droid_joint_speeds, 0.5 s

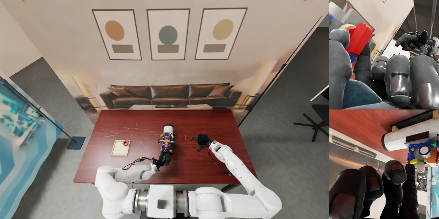R joints -93 -8 72 -110 -29 -18 -10, 411 -247 247, -13 41 -90, -94 -34 -2, 73, tips -77 -109 163, -51 -199 171, -30 -151 102, -14 -149 95, -2 -130 70. L joints 53 -50 9 -92 -160 11 -38, 400 -7 184, 93 -5 37, -6 -100 2, 13, tips -20 139 199, -4 152 183, -1 133 118, 2 131 100, 14 126 83. Camera -71 -30 1282, 63 4 -77, 4 -100 -2

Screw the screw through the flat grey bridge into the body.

[0.00, 0.00, 0.00, 0.00, 0.00, 0.00, 0.00, 0.22, 0.000, 0.000, 0.000, 0.000, 0.000, 0.000, 0.000, 0.000, 0.000, 0.000, 0.000, 0.000, 0.000, 0.000, 0.000, -0.10, 0.26, -0.08, -0.43, 0.14, -0.53, 0.72, 1.00, 0.000, 0.000, 0.000, 0.000, 0.000, 0.000, 0.000, 0.000, 0.000, 0.000, 0.000, 0.000, 0.000, 0.000, 0.000]
